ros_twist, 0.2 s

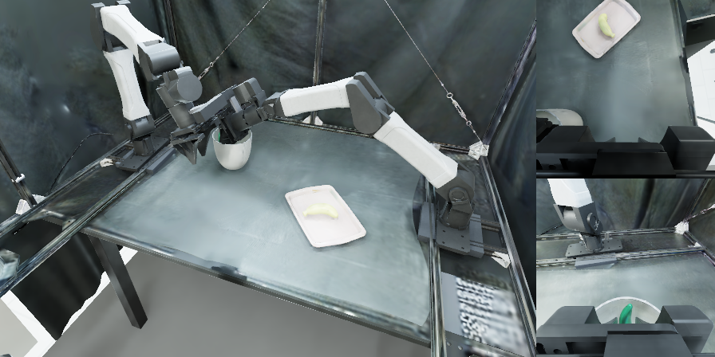R 83 206 76, 10 84 -53, 99 -12 0, 30. L -114 182 146, 2 -43 -90, -99 9 -7, 38. Camera -709 -248 599, 75 29 -60, 36 -93 0

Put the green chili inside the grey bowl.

right_twist: {linear: {x: 0.000, y: -0.002, z: 0.024}, angular: {x: 0.01, y: 0.01, z: 0.00}}
right_gripper: {position: 0.035}
left_twist: {linear: {x: 0.000, y: 0.000, z: 0.000}, angular: {x: 0.00, y: 0.00, z: 0.00}}
left_gripper: {position: 0.040}
